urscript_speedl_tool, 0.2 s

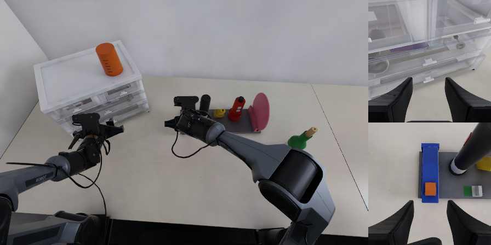R 18 591 363, 0 86 51, 100 -1 1, 47. L -299 578 360, -14 50 85, 99 1 15, 46. Camera 709, 1 85 53, 100 -1 0

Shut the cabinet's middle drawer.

speedl(in_tool([0.002, 0.002, -0.002, 0.00, 0.00, 0.00]), a=5) # right
rq_move(132) # right
speedl(in_tool([0.000, 0.000, 0.000, 0.00, 0.00, 0.00]), a=5) # left
rq_move(137) # left
